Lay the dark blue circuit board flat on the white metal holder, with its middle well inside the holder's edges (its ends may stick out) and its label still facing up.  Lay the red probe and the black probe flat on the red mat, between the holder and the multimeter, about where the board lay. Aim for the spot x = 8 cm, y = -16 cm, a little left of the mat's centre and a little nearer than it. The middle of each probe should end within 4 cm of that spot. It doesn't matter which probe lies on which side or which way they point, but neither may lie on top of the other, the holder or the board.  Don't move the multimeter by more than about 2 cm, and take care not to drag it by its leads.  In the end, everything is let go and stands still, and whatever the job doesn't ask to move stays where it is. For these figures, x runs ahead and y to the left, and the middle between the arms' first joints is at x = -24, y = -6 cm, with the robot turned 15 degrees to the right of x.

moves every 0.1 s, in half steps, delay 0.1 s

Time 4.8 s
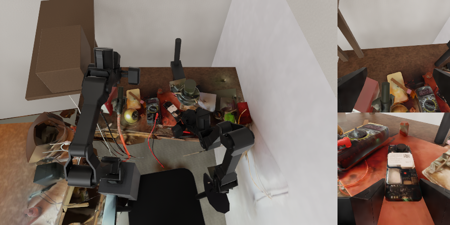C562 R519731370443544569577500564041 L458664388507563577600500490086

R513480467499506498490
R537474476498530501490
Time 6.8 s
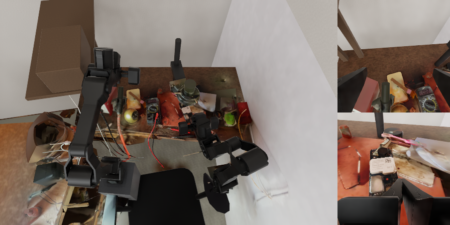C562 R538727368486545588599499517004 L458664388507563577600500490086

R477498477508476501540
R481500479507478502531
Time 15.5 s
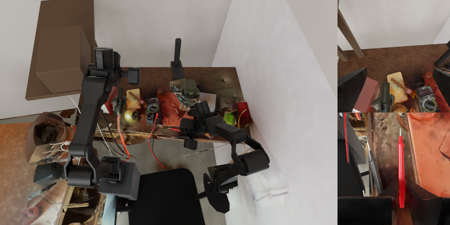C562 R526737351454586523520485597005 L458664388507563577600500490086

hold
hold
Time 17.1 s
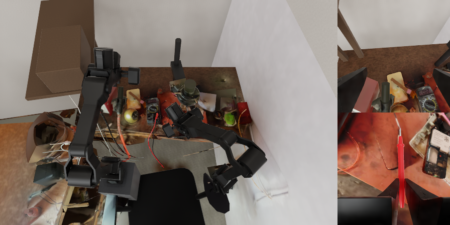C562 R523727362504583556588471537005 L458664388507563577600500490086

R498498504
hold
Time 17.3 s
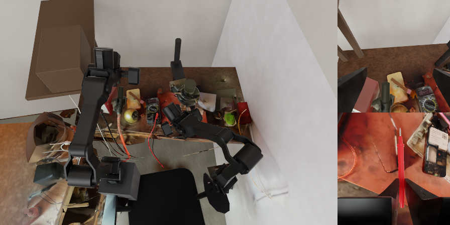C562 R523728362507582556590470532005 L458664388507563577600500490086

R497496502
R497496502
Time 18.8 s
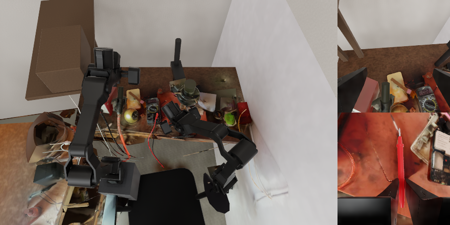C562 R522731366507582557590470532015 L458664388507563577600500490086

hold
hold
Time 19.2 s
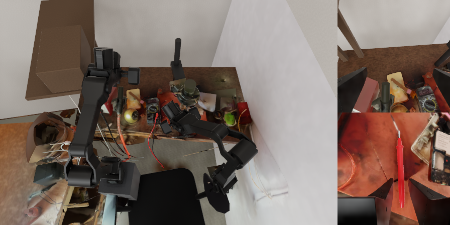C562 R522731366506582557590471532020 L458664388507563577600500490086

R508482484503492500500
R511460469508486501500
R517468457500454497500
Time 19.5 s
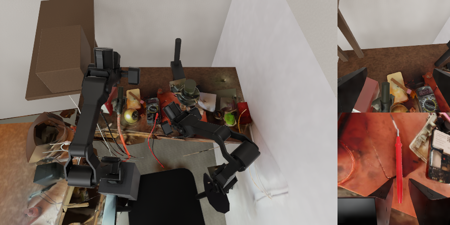C562 R523729364504581558589471534020 L458664388507563577600500490086

R520484454491426495500
R523494452485410491500
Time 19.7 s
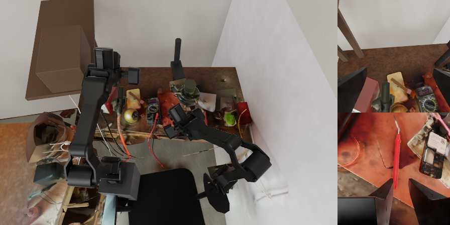C562 R526726358491583555577471557020 L458664388507563577600500490086

R523496452485410491500
R522506453484410489500
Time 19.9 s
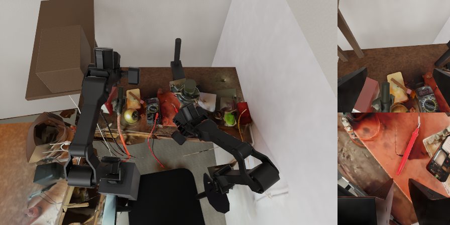C562 R528725353477587545555474579020 L458664388507563577600500490086

R520514457484410489500
R516514465487424493500
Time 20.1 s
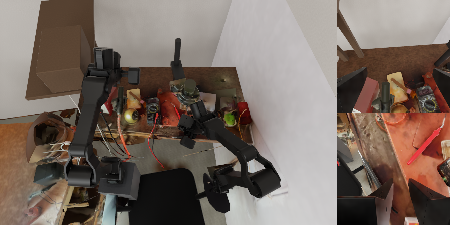C562 R530727349468590530528479594020 L458664388507563577600500490086

R515514473491436495500
R510510480492454496500
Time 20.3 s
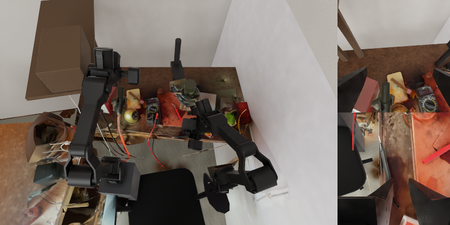C562 R532728346464592518505483598020 L458664388507563577600500490086

R506508485495464496500
R504504492496482498500
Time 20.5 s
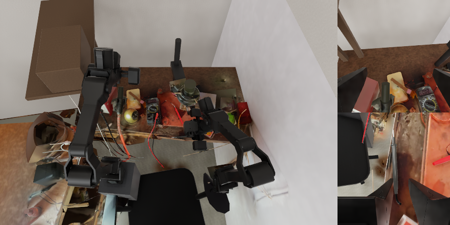C562 R533729344463592511492485599020 L458664388507563577600500490086

hold
hold
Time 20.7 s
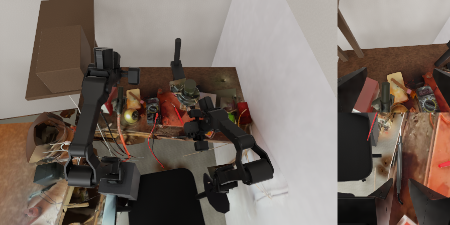C562 R533729343463592509488486598020 L458664388507563577600500490086

hold
hold
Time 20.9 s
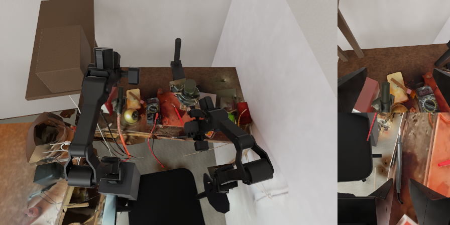C562 R533729343463592509489486598020 L458664388507563577600500490086

R491516502
R482534503
R480538503
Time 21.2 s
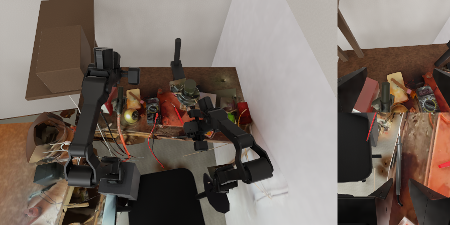C562 R532731344462592509489486598020 L458664388507563577600500490086

R482530503
R493520501
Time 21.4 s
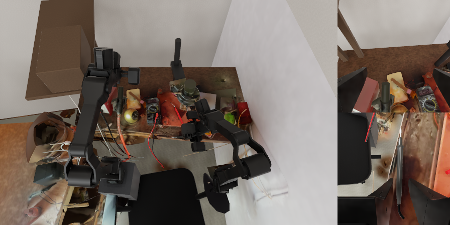C562 R530735344462592509489486598020 L458664388507563577600500490086

R497512500
R502508499
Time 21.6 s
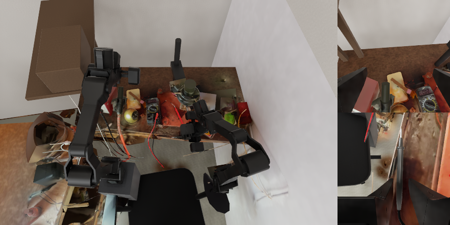C562 R529736344463592509489486598020 L458664388507563577600500490086

R501506502
R500504500500500500480
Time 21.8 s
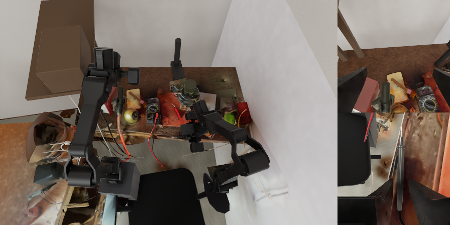C562 R529737344462592509489486598021 L458664388507563577600500490086

R502504499500502500480
R499502498500500500492
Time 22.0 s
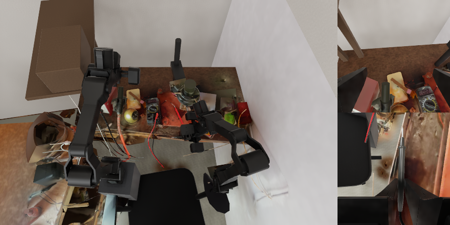C562 R529737344462592509489486598007 L458664388507563577600500490086

R500502500500500500495
R500502500500500500495
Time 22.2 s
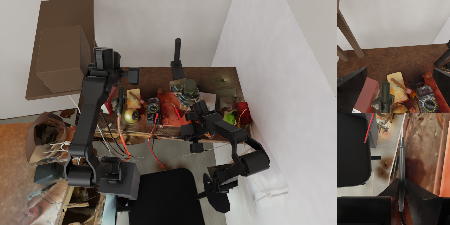C562 R529737344462592509490486598006 L458664388507563577600500490086

R501502502500500500495
hold
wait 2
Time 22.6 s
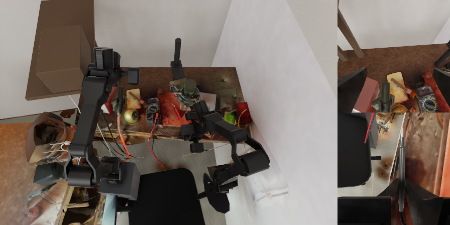C562 R529737344461592509490486598006 L458664388507563577600500490086

hold
R502480499502502499495
R502458496499504498495
R482456499500532500495
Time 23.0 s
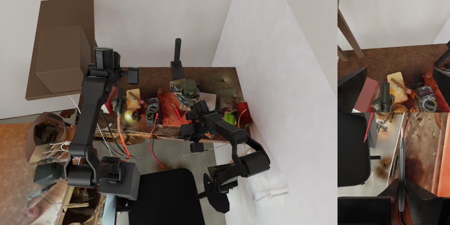C562 R529735344462592510490485598006 L458664388507563577600500490086

R458466502500558503495
R445478504500576503495
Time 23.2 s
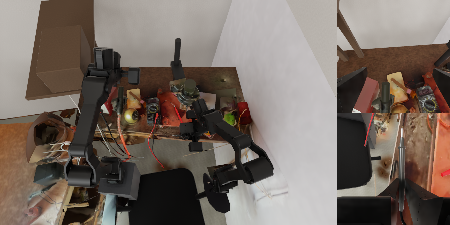C562 R527731343464592514503486599006 L458664388507563577600500490086

R445484504498580501495
R454488523500580503495
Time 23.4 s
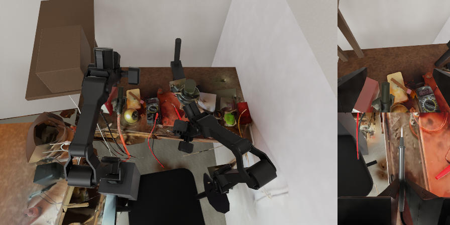C562 R522729344470592523529486595006 L458664388507563577600500490086

R467490543500580503495
R485496562498576501495
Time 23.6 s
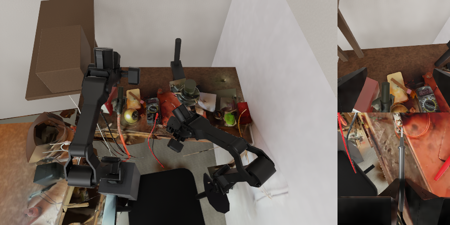C562 R517728348480592533560485579006 L458664388507563577600500490086

R492498572498576501495
R500500566498564501495
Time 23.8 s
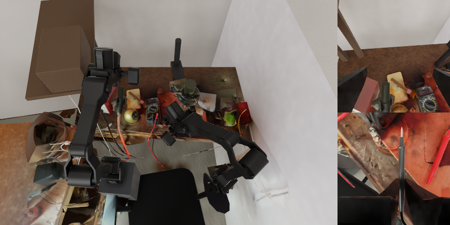C562 R516728353487592536574485566006 L458664388507563577600500490086

R499498554500550500495
R498500540500538500495
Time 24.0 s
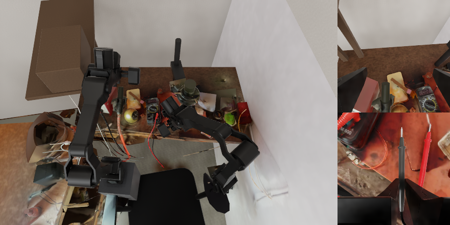C562 R515728359495592538586485548006 L458664388507563577600500490086

R499498531500530500495
R499500516500516500495
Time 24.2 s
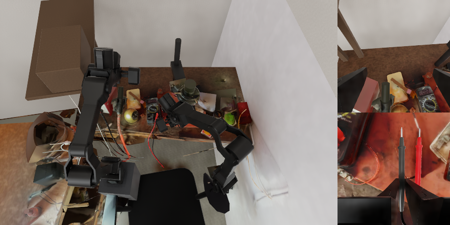C562 R515728364501592538592484535006 L458664388507563577600500490086

R501500504
hold
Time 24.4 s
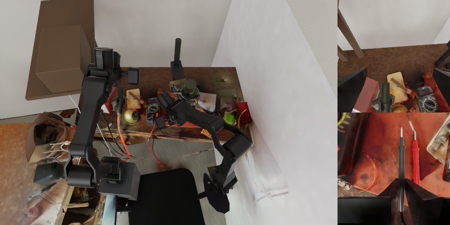C562 R515728364502592538593484533006 L458664388507563577600500490086

hold
hold
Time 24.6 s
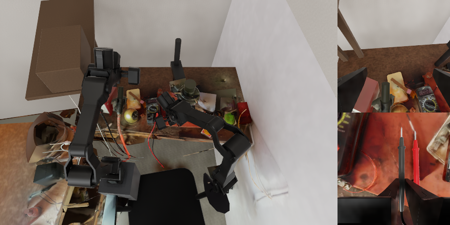C562 R515728364502592538593484533006 L458664388507563577600500490086

R498506507
R495514514
R492512516
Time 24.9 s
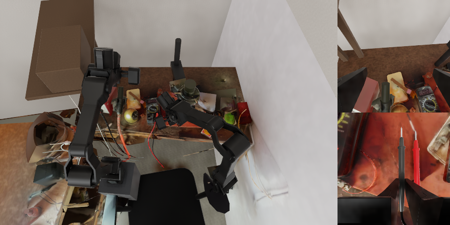C562 R515730365503593538593484533006 L458664388507563577600500490086

R494510515
R496510508
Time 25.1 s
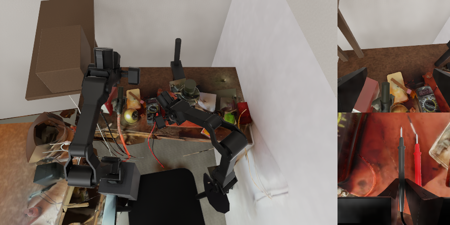C562 R514730367503592538593484533006 L458664388507563577600500490086

R498506504
R500504500501500502514
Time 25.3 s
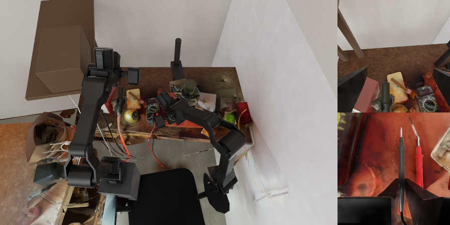C562 R514731367503592538593484533006 L458664388507563577600500490086

R500504500500500500513
R500502500500500500512
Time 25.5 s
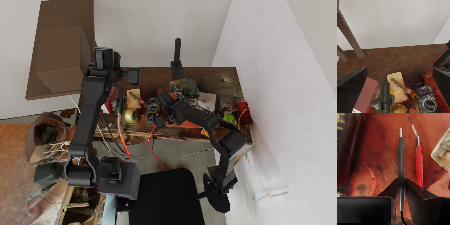C562 R515731368503592539593483532013 L458664388507563577600500490086

hold
R498504497
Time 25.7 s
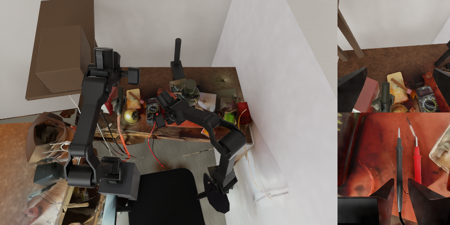C562 R515731368503592539593483532017 L458664388507563577600500490086

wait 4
R505492486501498502500
R506482472505498504500
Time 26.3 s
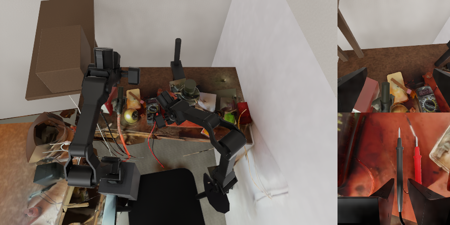C562 R515731367503592539593484533017 L458664388507563577600500490086

R518468451518490514500
R527456441528482524500
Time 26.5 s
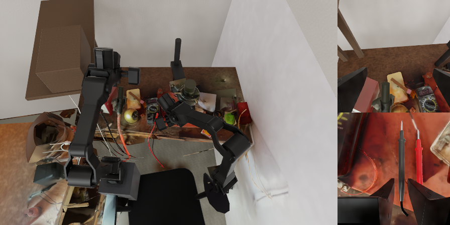C562 R515729363499591541593485534017 L458664388507563577600500490086

R537454436533474530535
R536450439534468534535
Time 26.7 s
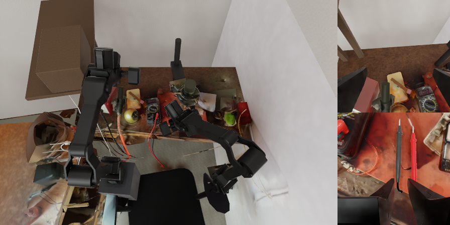C562 R519724356484584552591492541031 L458664388507563577600500490086

R530458451529474528540
R523466462523480523534
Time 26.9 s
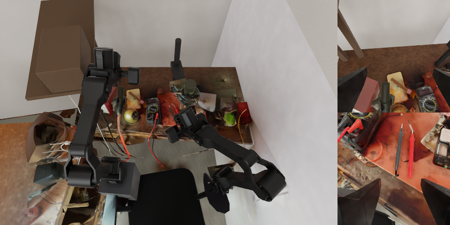C562 R522719350469576557586497551062 L458664388507563577600500490086

R512480483511490511524
R505492496504496505500
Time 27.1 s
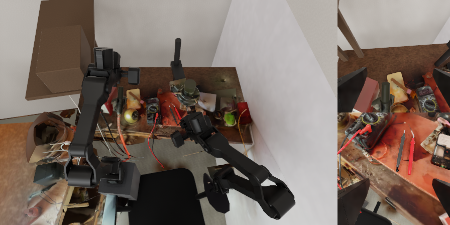C562 R524717348463571559584499554088 L458664388507563577600500490086

R498494501
hold
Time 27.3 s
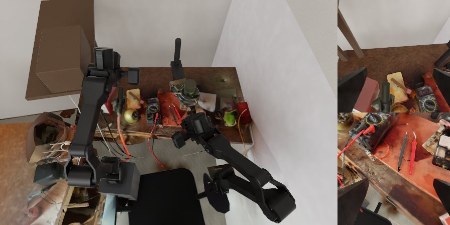C562 R524717348463571559584499554085 L458664388507563577600500490086

hold
R501496502
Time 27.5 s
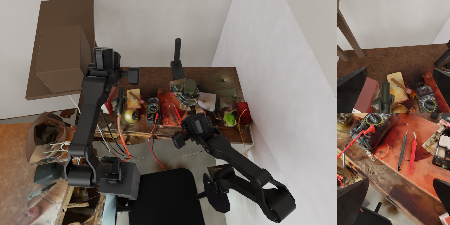C562 R524717348462571559584499554085 L458664388507563577600500490086

R501498502
hold
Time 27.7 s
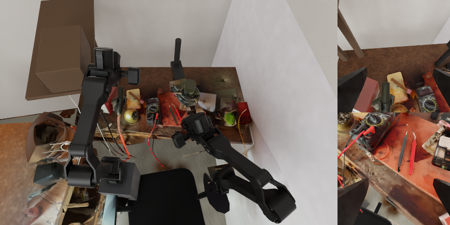C562 R524717348462571559584499554085 L458664388507563577600500490086

hold
hold
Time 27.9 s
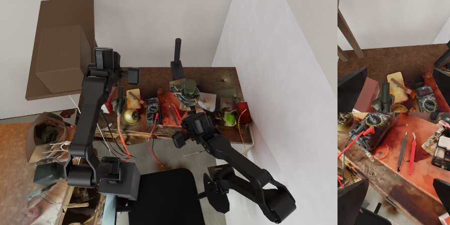C562 R524717348462571559584499554085 L458664388507563577600500490086

hold
hold
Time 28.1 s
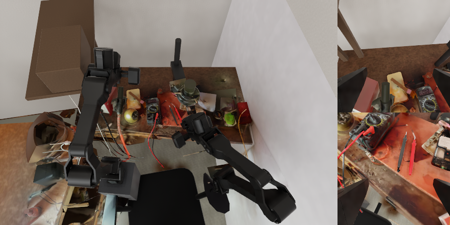C562 R524717348462571560584499554085 L458664388507563577600500490086

hold
hold
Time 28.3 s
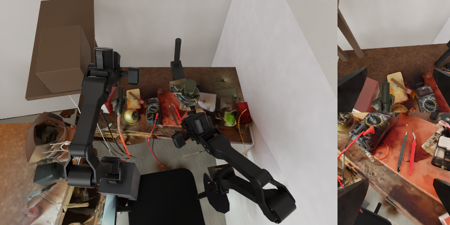C562 R524717348462571560584499554085 L458664388507563577600500490086

hold
hold
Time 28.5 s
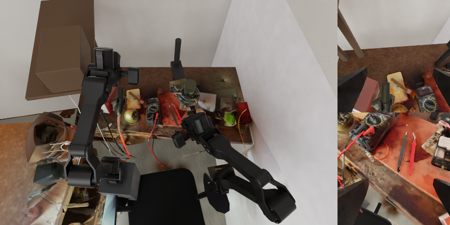C562 R524717348462571560584499554085 L458664388507563577600500490086

hold
hold
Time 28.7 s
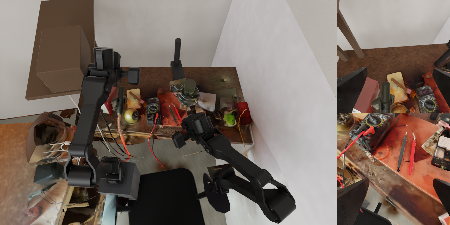C562 R524717348462571560584499554085 L458664388507563577600500490086

hold
hold
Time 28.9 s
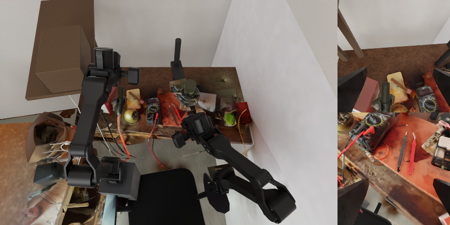C562 R524717348462571560584499554085 L458664388507563577600500490086

done
